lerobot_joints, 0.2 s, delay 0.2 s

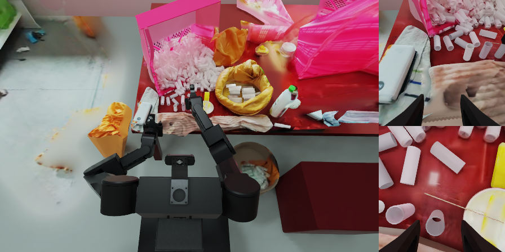R joints -46 -2 33 -54 -20 -18 66, 630 -42 71, 49 8 -87, 17 -99 0, 45. L joints 26 -34 -57 112 30 54 -39, 465 160 129, 88 -8 -47, -9 -100 0, 40. Camera -144 -30 1198, 48 0 -88, 2 -100 0
{"right_j1.pos": -46.2, "right_j2.pos": -2.1, "right_j3.pos": 33.0, "right_j4.pos": -53.6, "right_j5.pos": -19.9, "right_j6.pos": -17.9, "right_j7.pos": 65.8, "right_grip.pos": 45, "left_j1.pos": 25.6, "left_j2.pos": -33.6, "left_j3.pos": -57.4, "left_j4.pos": 112.4, "left_j5.pos": 30.5, "left_j6.pos": 54.0, "left_j7.pos": -39.1, "left_grip.pos": 40}

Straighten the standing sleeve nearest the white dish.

{"right_j1.pos": -46.3, "right_j2.pos": -2.1, "right_j3.pos": 34.0, "right_j4.pos": -51.1, "right_j5.pos": -22.2, "right_j6.pos": -17.8, "right_j7.pos": 63.0, "right_grip.pos": 45, "left_j1.pos": 25.6, "left_j2.pos": -33.6, "left_j3.pos": -57.4, "left_j4.pos": 112.4, "left_j5.pos": 30.5, "left_j6.pos": 54.0, "left_j7.pos": -39.1, "left_grip.pos": 40}
